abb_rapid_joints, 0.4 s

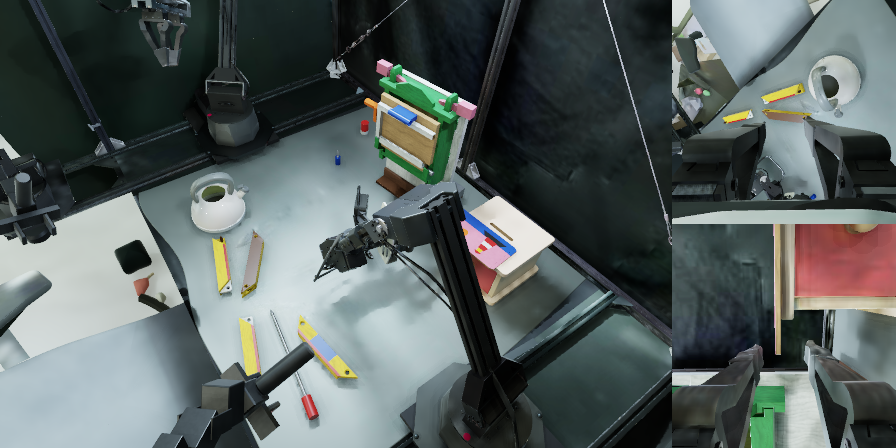R joints 6 34 24 -75 98 59, 175 -141 108, 98 -18 -2, -2 0 -100, 30. L joints -40 -38 10 -2 89 90, -151 293 366, -33 -35 -88, 58 66 -48, 30. Camera -311 -529 794, 35 55 -76, 84 -55 -1
T_ROB_R: MoveAbsJ [5.6,33.5,23.8,-75.5,98.5,59.3], vmax, fine, tool0;
T_ROB_R: g_MoveTo 30.0;
T_ROB_L: MoveAbsJ [-40.1,-38.2,10.2,-1.9,88.8,89.8], vmax, fine, tool0;
T_ROB_L: g_MoveTo 29.6;

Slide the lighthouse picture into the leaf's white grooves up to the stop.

T_ROB_R: MoveAbsJ [3.5,32.3,25.6,-77.7,97.3,59.7], vmax, fine, tool0;
T_ROB_R: g_MoveTo 29.4;
T_ROB_L: g_MoveTo 30.5;
